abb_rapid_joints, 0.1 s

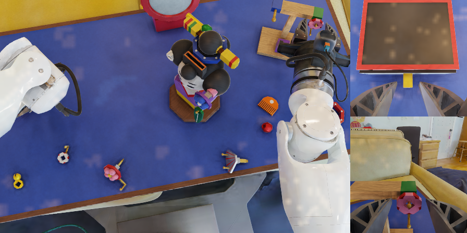R joints -109 -91 97 -111 4 16 -17, 489 -342 332, 89 -39 -25, -40 -92 0, 41. L joints 32 -33 -10 -104 -134 -5 78, 451 285 256, 32 27 -91, 65 -76 1, 28. Camera 78 31 1036, 34 -5 -94, -15 -99 0
T_ROB_R: MoveAbsJ [-108.8,-91.2,97.2,-111.3,4.5,15.5,-16.9], vmax, fine, tool0;
T_ROB_R: g_MoveTo 41.1;
T_ROB_L: MoveAbsJ [32.3,-33.1,-9.6,-104.4,-133.7,-4.6,77.7], vmax, fine, tool0;
T_ROB_L: g_MoveTo 27.7;

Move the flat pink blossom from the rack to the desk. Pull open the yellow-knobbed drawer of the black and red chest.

T_ROB_R: MoveAbsJ [-108.5,-90.7,97.6,-110.9,4.9,15.5,-16.2], vmax, fine, tool0;
T_ROB_R: g_MoveTo 0.0;
T_ROB_L: MoveAbsJ [32.6,-33.8,-9.3,-102.9,-133.7,-4.0,76.9], vmax, fine, tool0;
T_ROB_L: g_MoveTo 20.5;
